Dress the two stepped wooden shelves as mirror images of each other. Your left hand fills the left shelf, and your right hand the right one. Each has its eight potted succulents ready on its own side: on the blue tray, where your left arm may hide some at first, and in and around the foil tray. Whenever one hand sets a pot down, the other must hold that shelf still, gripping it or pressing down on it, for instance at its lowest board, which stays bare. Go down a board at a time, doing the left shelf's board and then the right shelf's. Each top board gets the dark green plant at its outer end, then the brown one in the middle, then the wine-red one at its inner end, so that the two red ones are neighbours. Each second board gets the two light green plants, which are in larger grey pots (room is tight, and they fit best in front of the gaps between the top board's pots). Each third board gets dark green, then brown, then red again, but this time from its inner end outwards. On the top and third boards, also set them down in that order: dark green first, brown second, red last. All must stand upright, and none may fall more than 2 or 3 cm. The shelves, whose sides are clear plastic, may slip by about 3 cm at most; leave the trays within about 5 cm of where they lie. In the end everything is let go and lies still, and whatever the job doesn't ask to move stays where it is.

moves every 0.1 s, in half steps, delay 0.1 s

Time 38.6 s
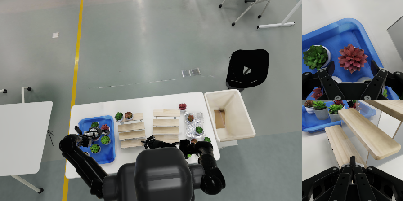C566 R478820309417549528468500405000e574743284 L403820335511591541404499528080e397707283

R502504496 L507550523
R502504496 L506544519
R502504496 L505536515
R502504496 L503530510
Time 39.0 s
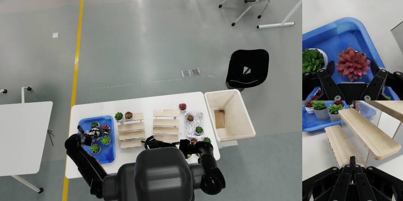C566 R478820309417549528468500405000e574743284 L404825337511591541404499528080e399712285

R502504496 L504524507
R502504496 L502516506
R502504496 L501512504
R502504496 L501508502500498500478
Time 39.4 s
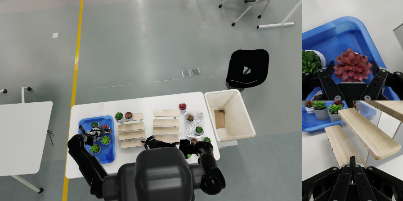C566 R478820309417549528468500405000e574743284 L405828338511591541404499528080e400715285

R502504496 L500504500500498500478
R502504496 L499504498500498500485
R502504496 L500504497500500500489
R502504496 L499504496498500501489
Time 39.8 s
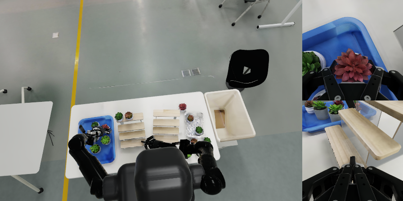C566 R478820309417549528468500405000e574743284 L405828339511590541404499527070e400715285

R502504496 L499504496498500501489
R502504496 L500488494
R502504496 L500472494
R502504496 L508446491498502501490
R502504496 L512422490501504502490
R502504496 L525394484501510502490
R502504496 L539374475501514502490e462386462
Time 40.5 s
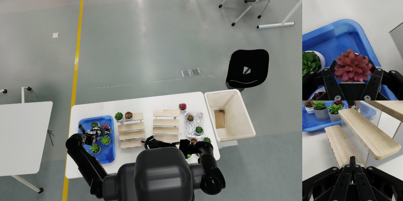C566 R478820309417549528468500405000e574743284 L406824338512591540404500528070e399710285

R502504496 L557358465501518502490e459376449
R502504496 L571348457501520502490
R502504496 L564376467503518500490
R502504496 L577374463503520500490
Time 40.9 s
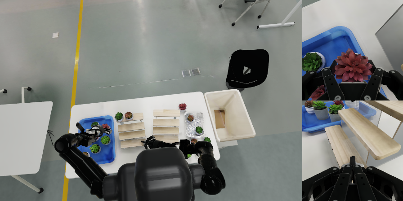C566 R478820309417549528468500405000e574743284 L411810334513591539406500533070e395698281

R502504496 L587374460503522500490
R502504496 L603370454501526502490
R502504496 L617366452501530502490
R502504496 L595396461501524502490
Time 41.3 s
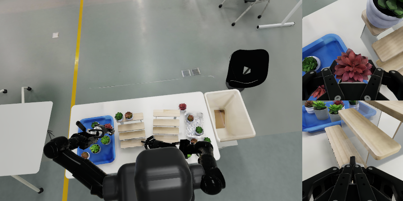C566 R478820309417549528468500405000e574743284 L421796330517591539409500541070e393687275

R502504496 L606400464501528502490e500446463
R502504496 L617402468501530502490e508452475
R502504496 L625408477501530502490
R502504496 L626414484501530502490
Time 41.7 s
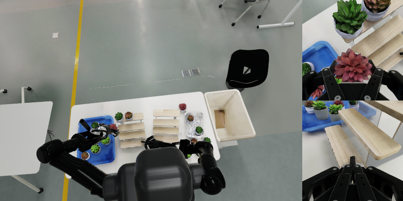C566 R478820309417549528468500405000e574743284 L435783326521591536414500551070e394680272

R502504496 L623424490501530502490
R502504496 L624434497501532502490
R502504496 L623442505501532502490
R502504496 L624448512501532502490
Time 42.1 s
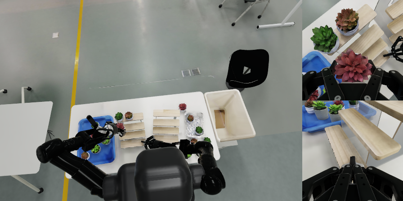C566 R478820309417549528468500405000e574743284 L447776325525591534419499559070e397676274

R502504496 L623454524500534500490
R502504496 L622460538500534500490
R502504496 L620466545500536500490
R502504496 L615476560500538500490
